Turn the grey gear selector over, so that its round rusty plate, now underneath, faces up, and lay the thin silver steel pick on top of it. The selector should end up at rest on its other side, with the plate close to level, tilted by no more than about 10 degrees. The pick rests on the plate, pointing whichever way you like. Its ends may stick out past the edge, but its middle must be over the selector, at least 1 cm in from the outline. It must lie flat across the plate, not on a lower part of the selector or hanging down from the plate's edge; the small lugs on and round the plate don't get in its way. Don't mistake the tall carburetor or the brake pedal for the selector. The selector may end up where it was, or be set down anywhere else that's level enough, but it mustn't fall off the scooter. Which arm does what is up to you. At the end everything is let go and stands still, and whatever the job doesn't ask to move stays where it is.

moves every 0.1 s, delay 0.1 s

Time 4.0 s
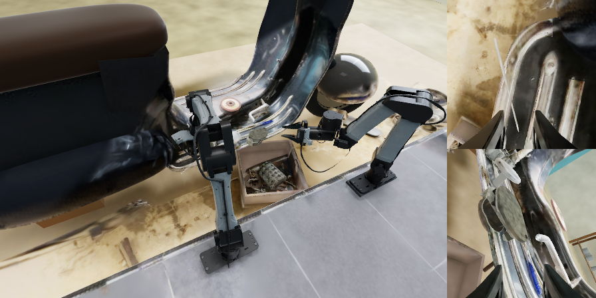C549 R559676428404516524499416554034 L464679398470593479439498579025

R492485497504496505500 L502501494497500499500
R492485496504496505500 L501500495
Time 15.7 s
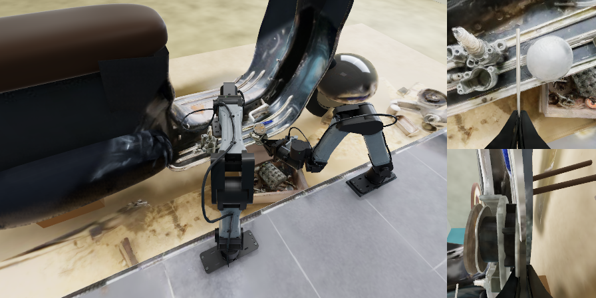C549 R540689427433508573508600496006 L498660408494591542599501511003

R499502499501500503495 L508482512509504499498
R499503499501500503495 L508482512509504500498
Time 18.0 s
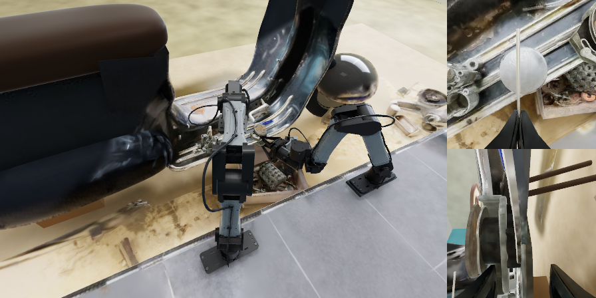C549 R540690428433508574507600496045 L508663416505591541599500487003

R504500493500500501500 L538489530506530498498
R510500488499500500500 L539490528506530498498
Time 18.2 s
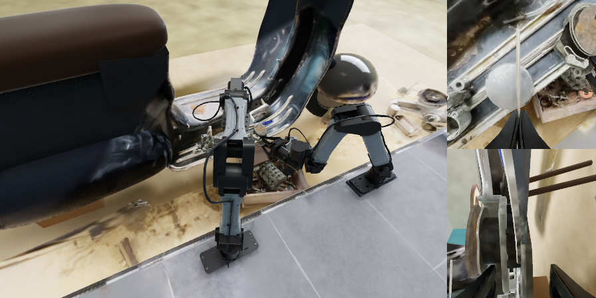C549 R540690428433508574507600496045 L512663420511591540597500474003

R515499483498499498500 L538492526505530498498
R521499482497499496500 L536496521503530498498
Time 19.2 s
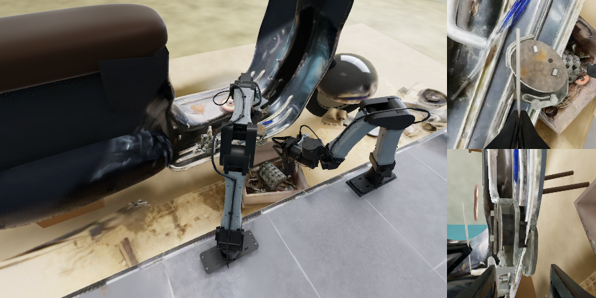C549 R551684421433519572522597494045 L528670432528592529571500430003

R508511493500495491500 L515496499500512498498
R507510493501495492500 L515495501500512498498
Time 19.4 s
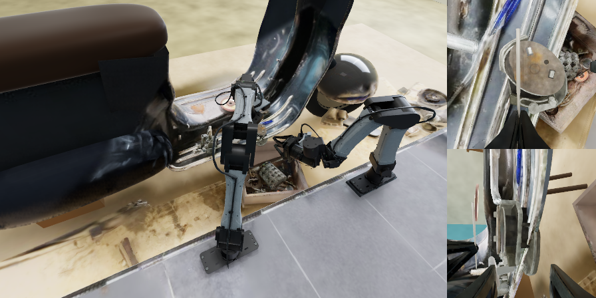C549 R552685421434522572525597494045 L529671432529592526567500426003

R505507493501495494500 L516497501500512498498
R505505493501495495500 L517499499499512498498
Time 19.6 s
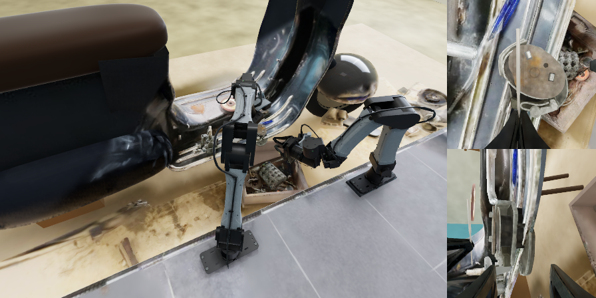C549 R552685421434522572526596494045 L530672434530592525564501423003

R505505493500495495500 L517499499499512498498
R504505494500495495500 L515496499500510498498
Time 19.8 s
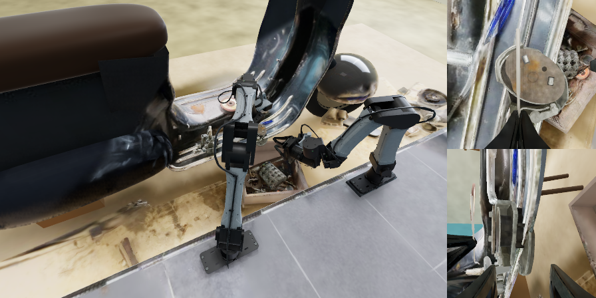C549 R552685421434522572526596494045 L531673434530592523560500420003

R504504494500495495500 L512494497500507497498
R504504494500496496500 L510492496500505497498
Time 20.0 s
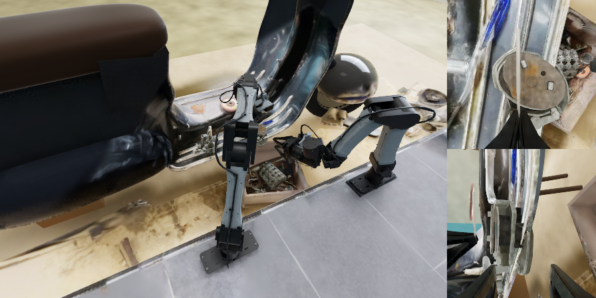C549 R552685421434523572527596494045 L532674434530593522558501419003

R504503494500496496500 L510491497500504497498
R504502494500496496500 L509491497500504497498
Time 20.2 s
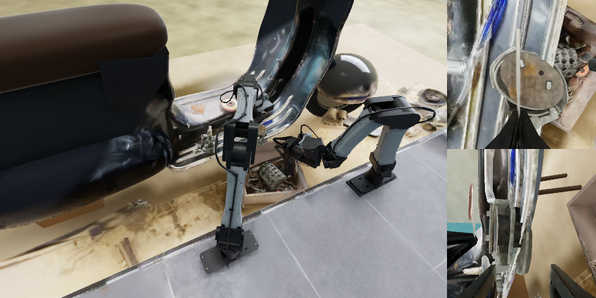C549 R552686421434523572527596494045 L532674434531593522558500418003

R504503494500496496500 L509491498501504497498
R504502494500496497500 L509493498500503497498
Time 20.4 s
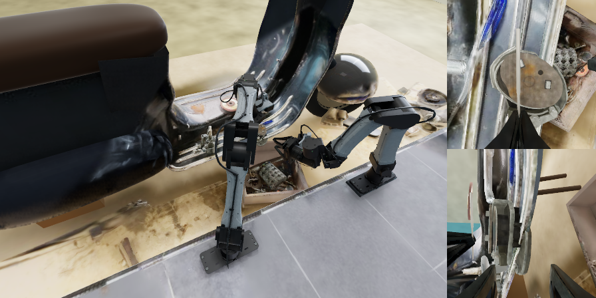C549 R553686421434523572528596494045 L532673434531593522557501418003

R504501494500496497500 L509493498500503497498
R504501494500496497500 L509493498500503497498
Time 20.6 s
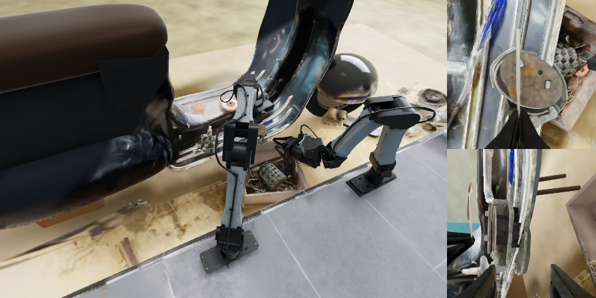C549 R553686421434523571528596494045 L532673434531593522557501418003

R504501494500496497500 L509493498500503497498
R504501494500496497500 L509493498501503497498
R504501494500496497500 L510493498501503497498
R503501495500496498500 L509493498500503497498
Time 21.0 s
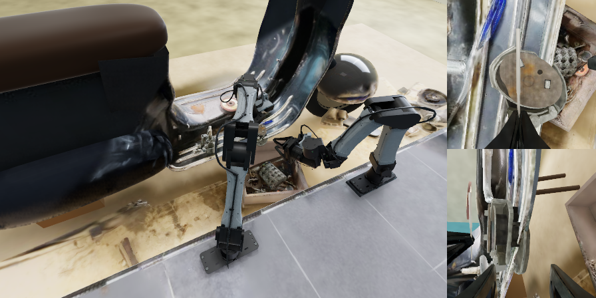C549 R553686421434524571529596494045 L532673434531593522557501418003

R502500497501497498500 L509493497500503497498
R500501498 L509493497500503497498
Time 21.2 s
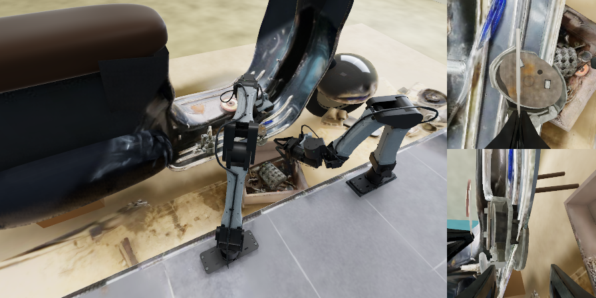C549 R553686420433525570530595495045 L532673434531593522557501418003

L509493498500503497498
L509493498500503497498
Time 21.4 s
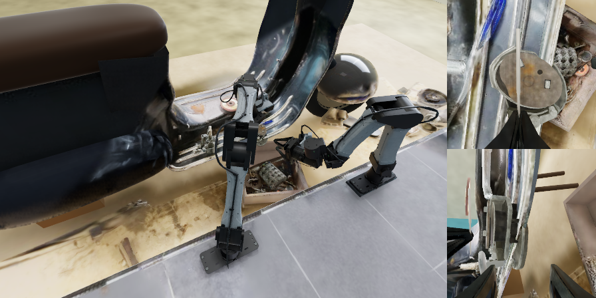C549 R553686420432525569530595495045 L532673434531593522557501418003

L514498498500500498498
L517502499499499499498
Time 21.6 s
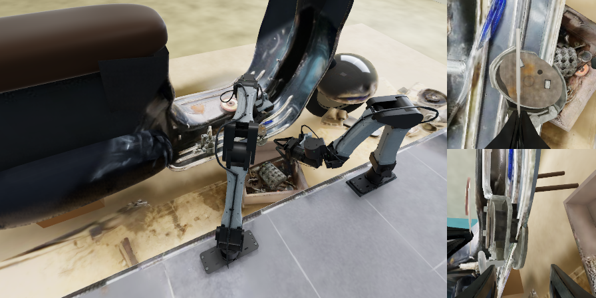C549 R553686420432525569530595495045 L532673434531593522557501418003

L517503498
L514507499498497500498
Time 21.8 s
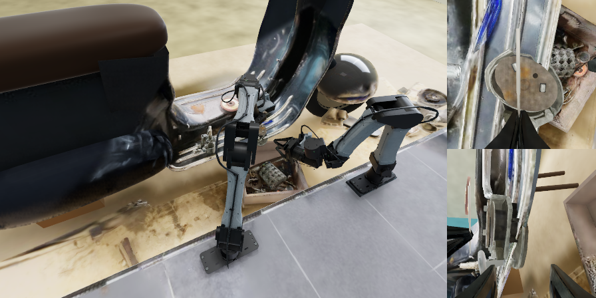C549 R553686420432525569530595496045 L534673433531593521556500417003

L509509500499495500498
L505509502499495501498
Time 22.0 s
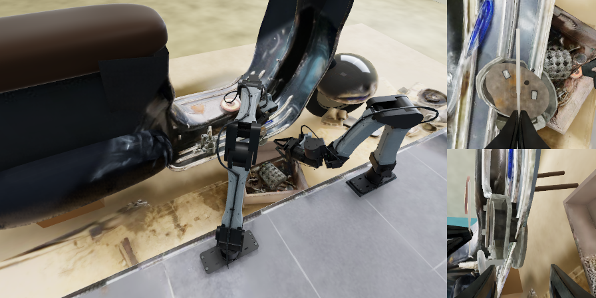C549 R553686420432525569531595496045 L536675433531593520557499418003

L504508502500496501498
L504504504502498500498
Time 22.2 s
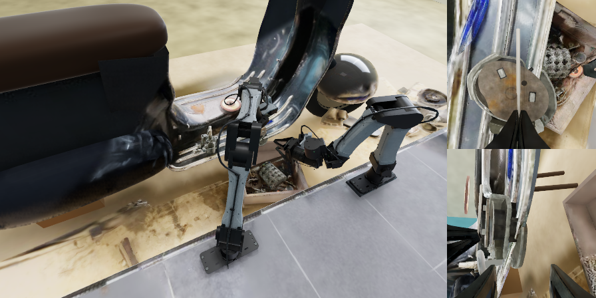C549 R553686420432525569531595496045 L536677432530593519559498419003

L504506504
L504505503
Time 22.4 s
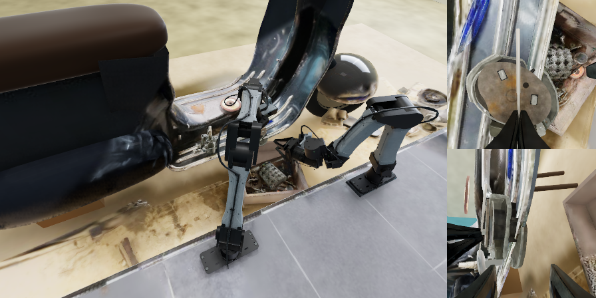C549 R553686420432525569531595496045 L536678433530593519559498419003

L504503502
L503503501
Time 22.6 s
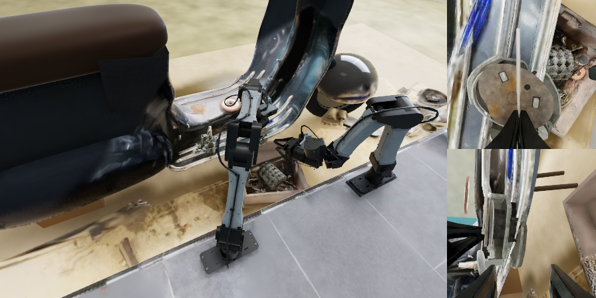C549 R553686420432525569531595496045 L536678433530593520559499419003

L503503501
L503503501
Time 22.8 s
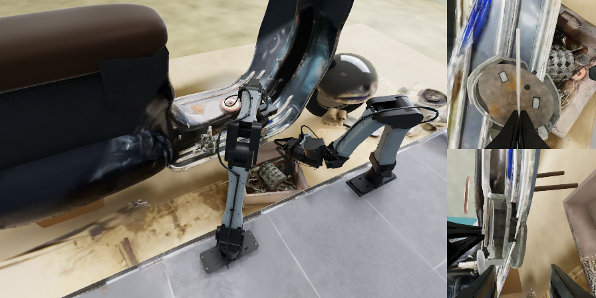C549 R553686420432525569531595496045 L536678433530593520559499419003

L503503501
L503503501
L503503501
L503503501
L503503501
L503503501
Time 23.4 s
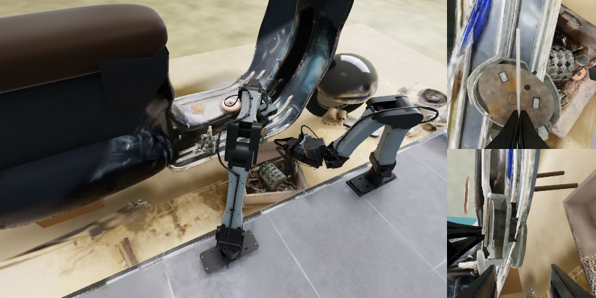C549 R553686420432525569531595496045 L536678433530593521559499419003

L503502501
L503502501
L503502501
L503503501500499500529
L503502501500499500529
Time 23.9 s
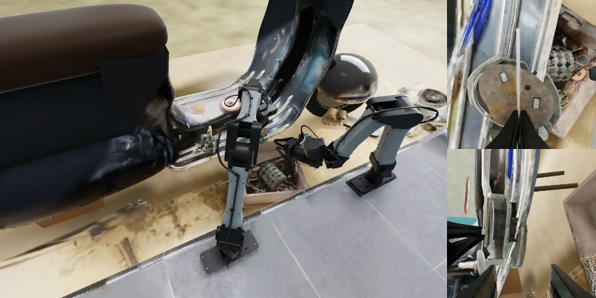C549 R553686420432525569531595496045 L536678433530593521559499419007

L502502501500499500520
L499503501
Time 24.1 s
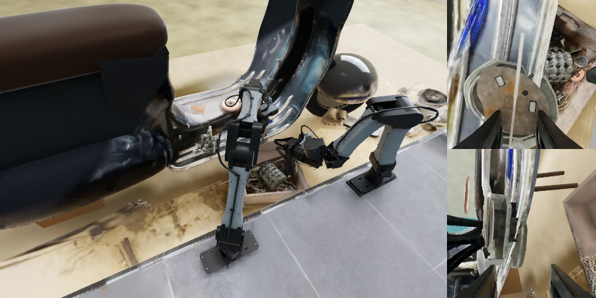C549 R553686420432525569531595496045 L537678433531593521559498419030

L499502501
L499503501
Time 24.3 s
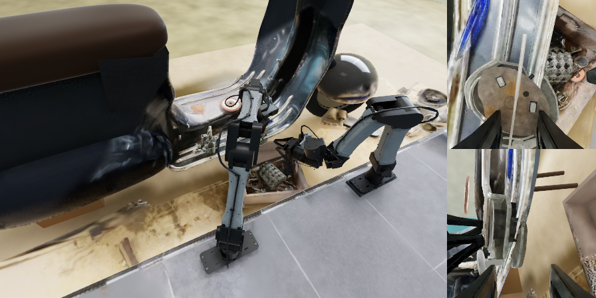C549 R553686420432525569531595496045 L537678433531593521559499419031

L499503500
L499503500
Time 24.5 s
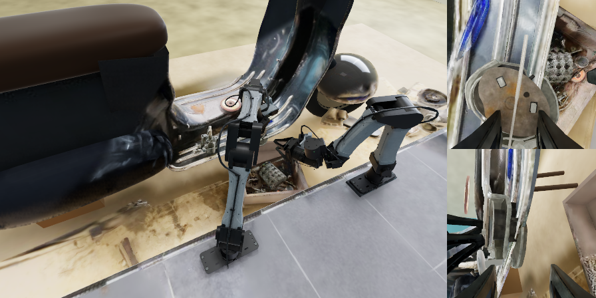C549 R553686420432525569531595496045 L537678433531593521559499419031

L498492500501499500500
L497481499501499498500
L495470496503499496500
L493458494504499494500
L485444487508499490500
L477429481512500485500
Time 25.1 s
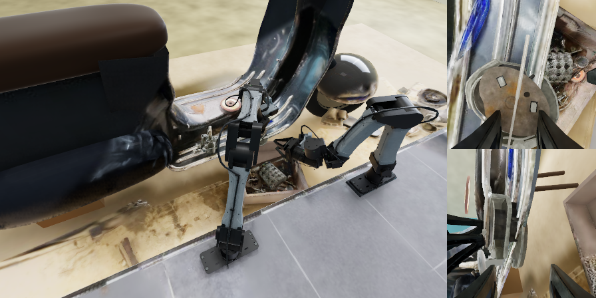C549 R553686420432525569531595496045 L536677433532592521559498420031

L480434482512500487500
L491448488510502490500
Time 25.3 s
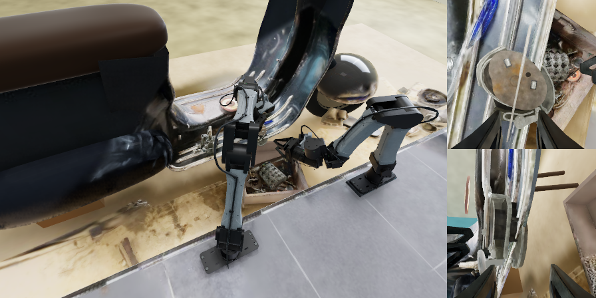C549 R553686420432525569531595496045 L530668430536589527562498422031

L504470493506504493500
L508485495503505495500
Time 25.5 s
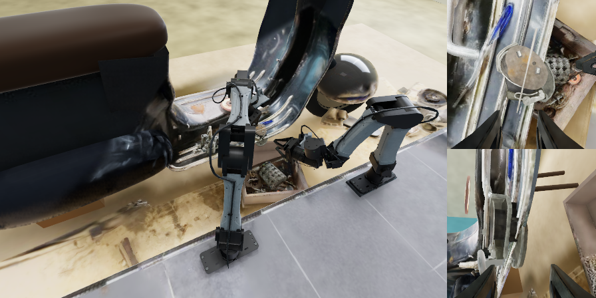C549 R553686420432525569531595496045 L529663430538588530563499422031

L507487495502504496500
L506486496503504496500
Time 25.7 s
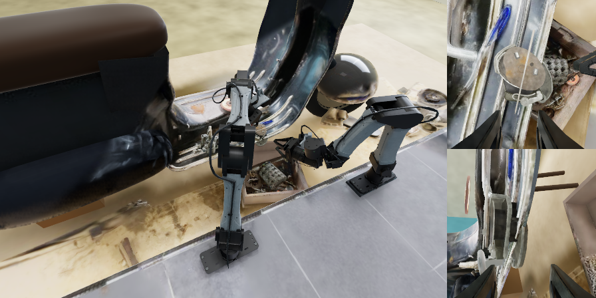C549 R553686420432525569531595496045 L529664429538587530563499422031

L506486496503504496500
L506486496503504496500
L506485496503504497500
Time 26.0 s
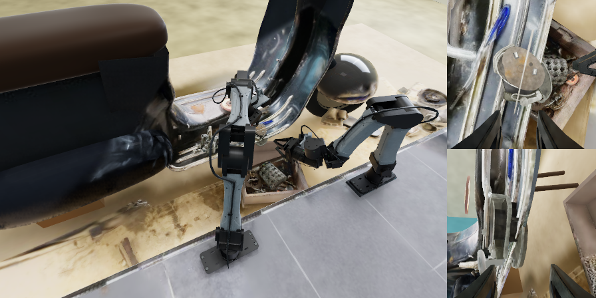C549 R553686420432525569531595496045 L529664429539587529562498422031

L505485497503504497500
L504485497503503497500
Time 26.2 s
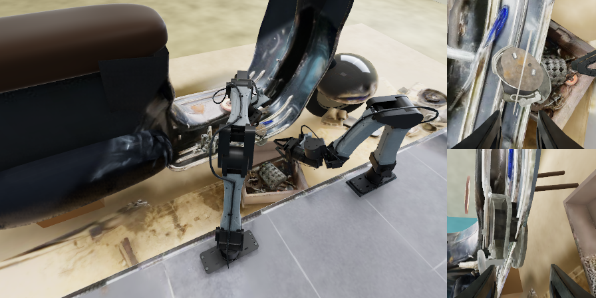C549 R553686420432525569531595496045 L529664429540587529562498421031

L504486497503502497500
L504486497503502498500
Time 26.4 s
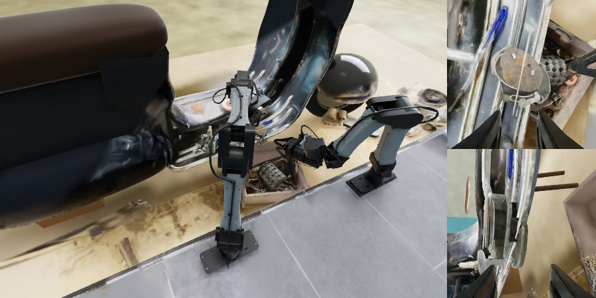C549 R553686420432525569531595496045 L530664429540587529561498421031

L503486497503502498500
L503486497503502498500
L503486497503502498500
L503486497503502498500
L503486497503502498500
L503486497503502498500
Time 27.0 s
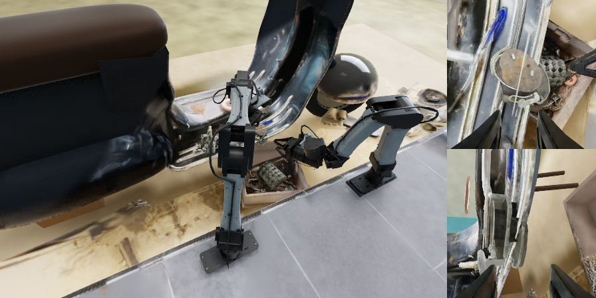C549 R553686420432525569531595496045 L530664429540587529561498421031

L502487498503501498500
L501489498
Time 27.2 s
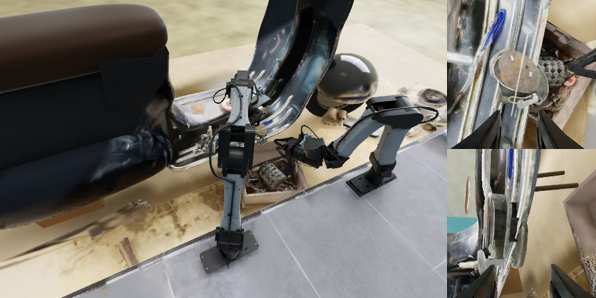C549 R553686420432525569531595496045 L530662429541586529560498420031

L501492499
L500494499
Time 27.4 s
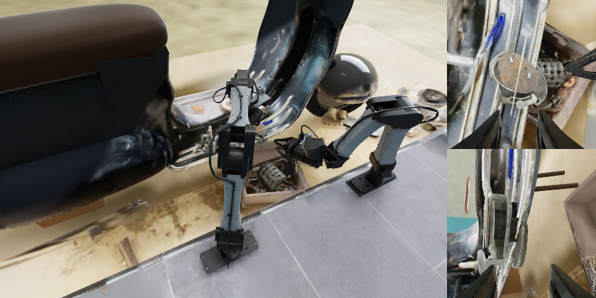C549 R553686420432525569531595496045 L530662429542586530560498420031

L500495499
L500495499
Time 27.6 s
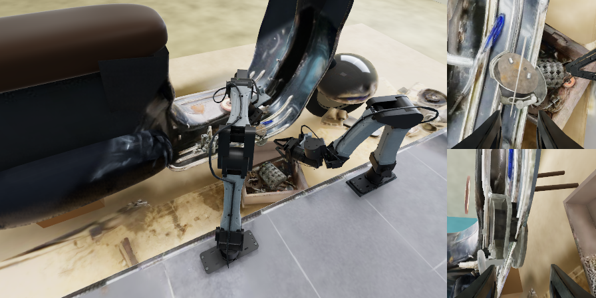C549 R553686420432525569531595496045 L530662429542586530560498420031

done
